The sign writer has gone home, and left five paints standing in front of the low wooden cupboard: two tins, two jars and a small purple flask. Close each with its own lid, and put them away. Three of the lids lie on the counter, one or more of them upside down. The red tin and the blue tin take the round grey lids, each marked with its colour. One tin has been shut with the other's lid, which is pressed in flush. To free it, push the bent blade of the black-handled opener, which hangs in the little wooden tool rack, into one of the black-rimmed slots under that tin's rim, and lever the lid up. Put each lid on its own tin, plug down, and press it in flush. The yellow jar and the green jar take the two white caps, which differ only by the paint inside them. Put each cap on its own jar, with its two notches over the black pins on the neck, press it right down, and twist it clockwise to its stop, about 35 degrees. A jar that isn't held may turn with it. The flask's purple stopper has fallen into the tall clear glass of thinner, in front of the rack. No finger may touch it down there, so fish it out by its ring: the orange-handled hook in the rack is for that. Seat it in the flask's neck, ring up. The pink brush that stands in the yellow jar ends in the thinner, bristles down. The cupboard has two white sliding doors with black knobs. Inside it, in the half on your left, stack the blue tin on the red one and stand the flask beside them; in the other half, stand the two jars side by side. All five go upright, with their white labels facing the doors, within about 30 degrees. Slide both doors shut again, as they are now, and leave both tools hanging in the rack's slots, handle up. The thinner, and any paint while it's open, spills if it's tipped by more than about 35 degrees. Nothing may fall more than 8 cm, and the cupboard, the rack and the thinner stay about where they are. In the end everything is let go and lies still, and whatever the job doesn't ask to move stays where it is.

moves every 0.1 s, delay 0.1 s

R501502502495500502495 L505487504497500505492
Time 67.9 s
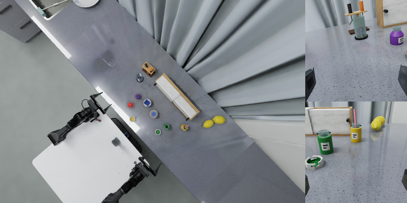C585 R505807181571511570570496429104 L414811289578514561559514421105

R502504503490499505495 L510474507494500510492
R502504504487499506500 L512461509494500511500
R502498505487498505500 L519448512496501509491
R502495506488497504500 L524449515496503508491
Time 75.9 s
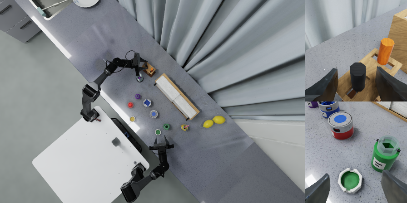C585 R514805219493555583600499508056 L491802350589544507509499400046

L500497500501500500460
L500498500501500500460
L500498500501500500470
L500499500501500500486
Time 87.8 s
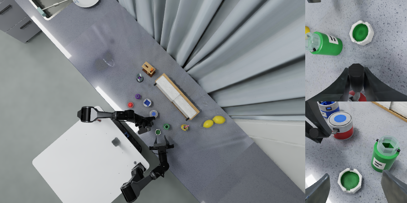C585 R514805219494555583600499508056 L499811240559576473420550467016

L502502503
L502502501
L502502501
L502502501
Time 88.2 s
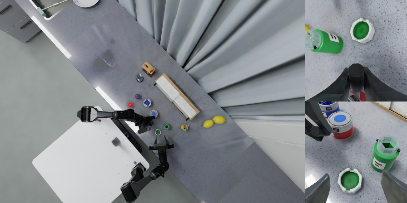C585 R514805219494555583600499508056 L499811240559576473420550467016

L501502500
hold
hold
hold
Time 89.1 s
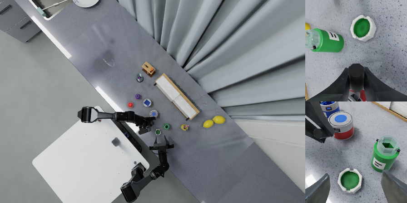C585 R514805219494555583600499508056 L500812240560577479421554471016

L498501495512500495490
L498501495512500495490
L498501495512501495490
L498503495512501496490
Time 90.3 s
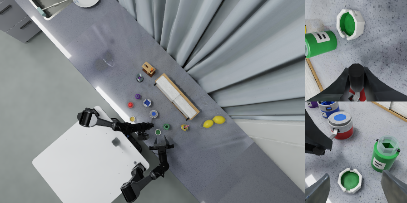C585 R514805219494555583600499508056 L498818237566575506425566491016

L499506502515501497490
L499506503516501497490
L498505503516501497490
L499502505513501497490
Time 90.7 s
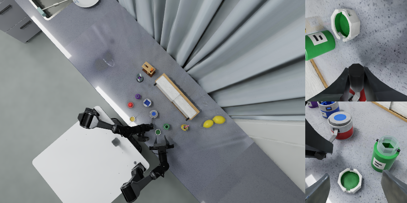C585 R514805219494555583600499508056 L499819237568572515427569499016

L500499506509501498490
L500498507507501499490
L500497507507501499490
L499500502505502499490
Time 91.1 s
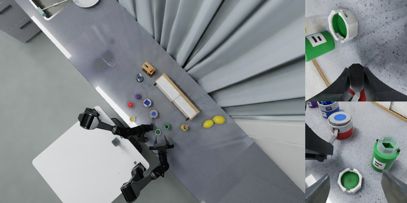C585 R514805219494555583600499508056 L499820236569571517428570501016

L498502499503502500490
L498503497502502500490
L497504495502502500490
L497505494502502500490
L497505494501502500490
L496505493501501501490
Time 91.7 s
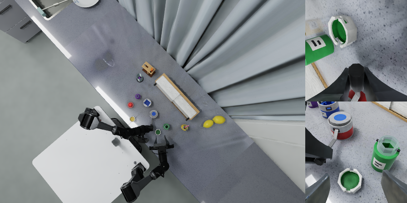C585 R514805219494555583600499508056 L498821234569571515428569499016

L496504495
L497503498503501500490
L498501501504501500490
L499500503504501500490
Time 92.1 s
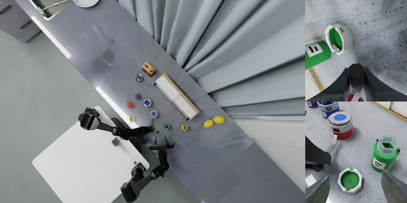C585 R514805219494555583600499508056 L498822232568573513427568497016

L499500503504501499490
L499499503505502499490
L499500503504501499490
L499500503503501500490
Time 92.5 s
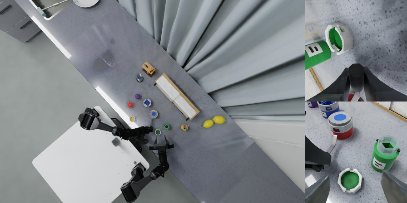C585 R514805219494555583600499508056 L498822232568572513427569498016

L499500502
hold
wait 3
L499484501495500501490
L499469501489500502490
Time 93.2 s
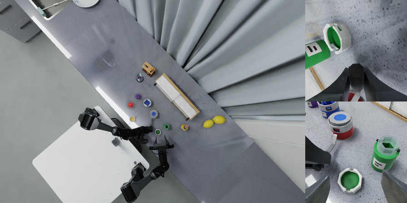C585 R514805219494555583600499508056 L497822232568572514427568500016

L501460511484495502490
L504457523481491502490
L505464533484487502490
L504471536486487502490
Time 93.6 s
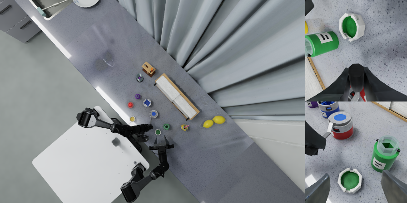C585 R514805219494555583600499508056 L497813237563577508424564487016

L504476533488488502490
L503476533488488501490
L502474534487488500490
L502475532487489500490
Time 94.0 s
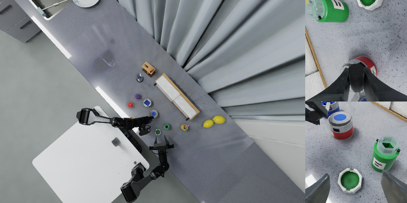C585 R514805219494555583600499508056 L496807250557582509424557469016

L500473532486490499490
L498472532485490499490
L498473529486491498490
L497472529484491497490
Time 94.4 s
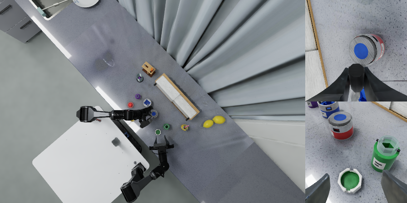C585 R514805219494555583600499508056 L495801262553585507427549453016

L495471529483492496490
L495472526483493496490
L495472526483494494490
L494472527482494493490
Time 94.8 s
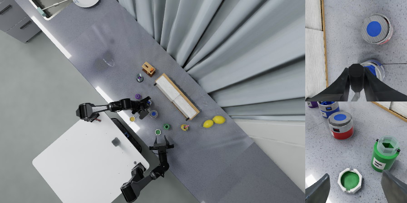C585 R514805219494555583600499508056 L491795274551586501432541439016

L495474523483495492490
L497473525483494490490
L499472526483494487490
L501473522484494487490
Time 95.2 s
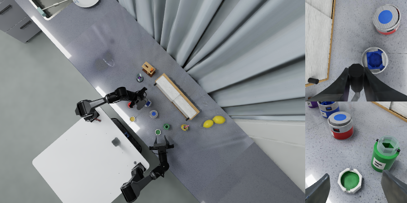C585 R514805219494555583600499508056 L487790286554584493439534428016

L503475525485493485490
L503476528486492483490
L504478526487492484490
L503480529487491483490
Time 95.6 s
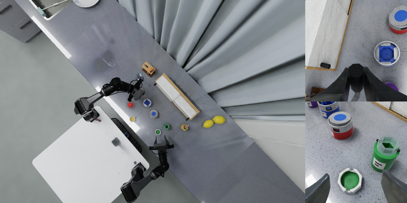C585 R514805219494555583600499508056 L485786297562577490449530419016

L501481531486489483490
L501482528487490484490
L499483529487489484490
L496484531487488483490
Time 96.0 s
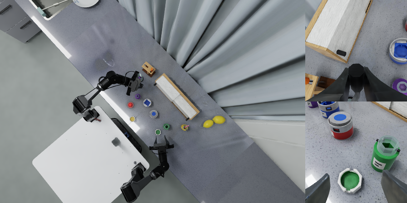C585 R514805219494555583600499508056 L482785308570570491462527412016

L497485528488489484490
L494486529488488483490
L491486530487487483490
L493486527488488484490
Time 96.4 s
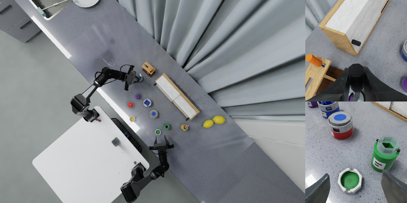C585 R514805219494555583600499508056 L477785318577564494475522406016

L491487528488488484490
L490488526488488484490
L489488524488488484490
L495486517490491486490
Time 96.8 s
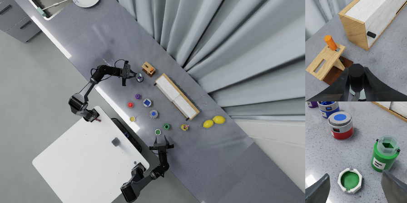C585 R514805219494555583600499508056 L471787328582558500489515402016

L497486513491492487490
L498487511491493487490
L498488511491493487490
L499487510491494487490
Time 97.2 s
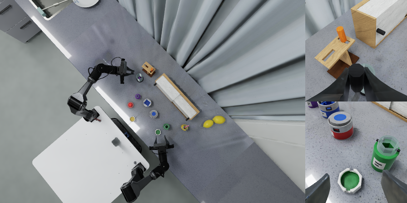C585 R514805219494555583600499508056 L467788332584554503497510401016

L500486509492494488490
L501486507492495488490
L502487507492495488490
L501486507492495488490
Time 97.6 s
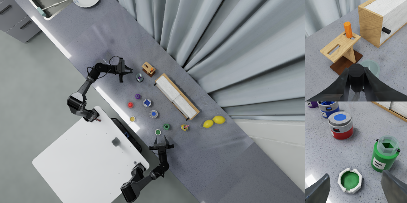C585 R514805219494555583600499508056 L464789335585552505502507400016

L502486506493495489490
L504485504494496489490
L506484502495498489490
L506483501495498489490
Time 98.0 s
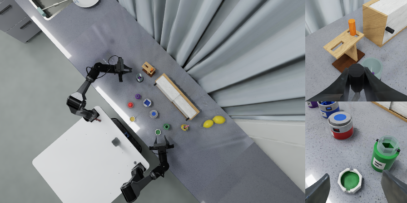C585 R514805219494555583600499508056 L463790336585552507505504400016

L506484501495498490490
L507484501495498490490
L506485501495499491490
L506487500496499492490
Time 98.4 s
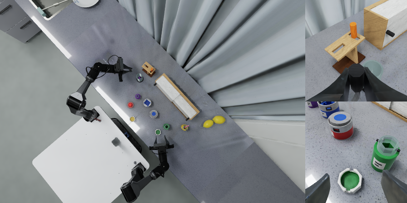C585 R514805219494555583600499508056 L464789337587549507507503400016

L505490500497500494490
L504494500498500496490
L502497500
hold
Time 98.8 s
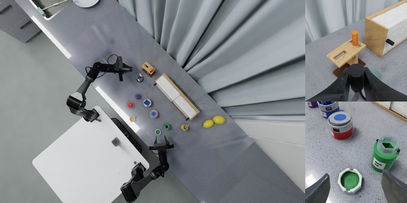C585 R514805219494555583600499508056 L465786337589544508508500400016

hold
hold
hold
hold
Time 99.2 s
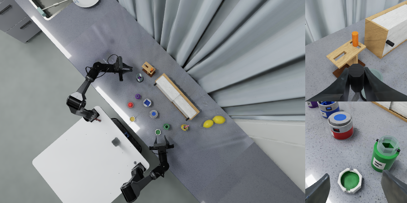C585 R514805219494555583600499508056 L465786337590544507508500400016

hold
hold
L513493504501502500490
L525486508502504500490
L533481510503504500490
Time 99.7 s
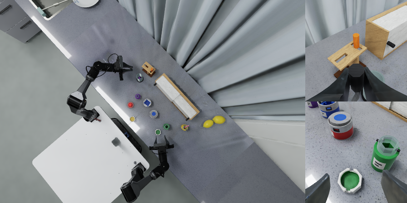C585 R514805219494555583600499508056 L466784339590543507507501400016

L538487509502503501490
L539492511
L540495514501499500490
L527496510
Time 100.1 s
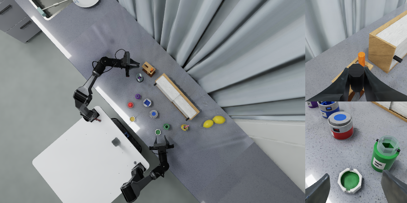C585 R514805219494555583600499508056 L479781343590543503502503400016

L525504509500496501490
L527510511499494501490
L533515513498493501490
L523508509499494501490
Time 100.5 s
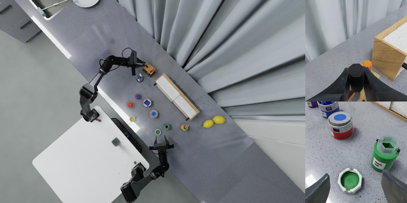C585 R514805219494555583600499508056 L489786346589545502502499400016

L510496506501495499490
L500489504503496498490
L499489504504496499490
L499489504503496499490
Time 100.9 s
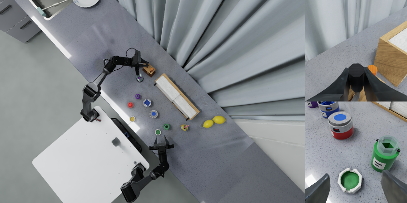C585 R514805219494555583600499508056 L493788347589545502504497400016

L499489504503496499490
L499489504503496499490
L499489504503496499490
L499489504504496499490
L499490502504497499490
L499490500503499499490
L499492498
